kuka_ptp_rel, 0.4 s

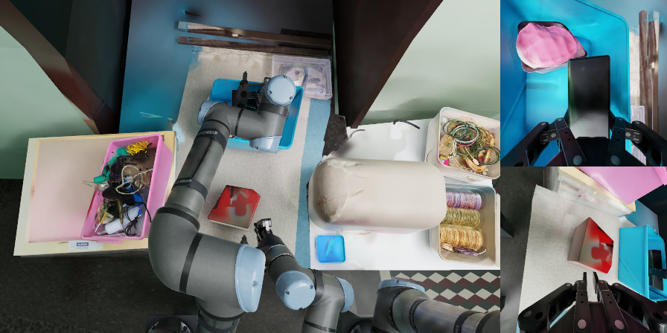R joints -15 -82 -140 -24 66 -25, 344 41 142, 49 25 -83, 86 2 51, 15. L joints -104 -131 -74 -51 101 -99, 754 31 98, 29 12 -95, 96 -9 28, 68. Camera 273 63 1207, 23 0 -97, 1 -100 0

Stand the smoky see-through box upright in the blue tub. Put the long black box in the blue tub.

R: GRIP(15.1)
L: PTP_REL {A1 0.04, A2 -0.38, A3 -1.38, A4 2.58, A5 0.12, A6 0.03}
L: GRIP(27.5)
